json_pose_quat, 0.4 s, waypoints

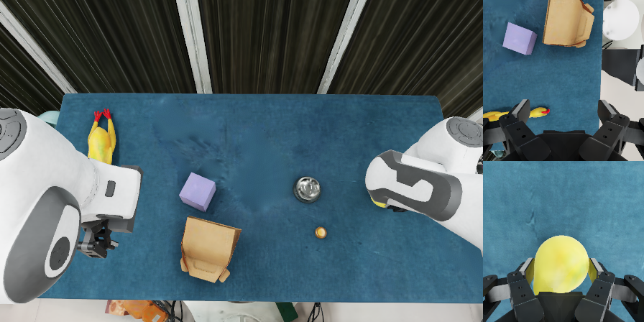R 486 -360 65, -2 1 -100, -100 -4 2, 65. L 335 246 310, 0 1 -100, -100 2 0, 85. Camera 215 13 890, 38 2 -92, 4 -100 0
{"right": {"position": [0.486, -0.360, 0.065], "rotation": [0.006, 0.721, -0.693, -0.010], "gripper": 0.065}, "left": {"position": [0.335, 0.246, 0.310], "rotation": [0.003, -0.701, 0.713, 0.001], "gripper": 0.085}}

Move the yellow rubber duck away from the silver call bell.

{"right": {"position": [0.490, -0.365, 0.055], "rotation": [-0.001, 0.719, -0.695, 0.000], "gripper": 0.025}}
